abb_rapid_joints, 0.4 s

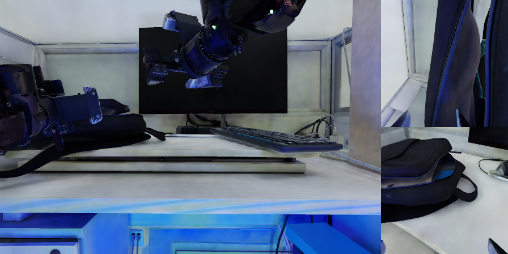R joints 39 107 66 28 3 1, 455 23 203, 80 53 -27, 55 -83 0, 87. L joints -8 127 48 95 -14 84, 518 276 164, 97 12 22, 23 -14 -96, 43. Camera -35 -19 131, 100 1 -4, 0 -100 0
T_ROB_R: MoveAbsJ [38.5,107.3,65.9,27.7,3.4,0.6], vmax, fine, tool0;
T_ROB_R: g_MoveTo 86.7;
T_ROB_L: MoveAbsJ [-8.4,127.4,48.3,94.7,-13.9,84.2], vmax, fine, tool0;
T_ROB_L: g_MoveTo 42.7;

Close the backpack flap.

T_ROB_R: g_MoveTo 87.4;
T_ROB_L: MoveAbsJ [-10.9,111.1,34.2,81.6,-16.7,83.1], vmax, fine, tool0;
T_ROB_L: g_MoveTo 50.5;
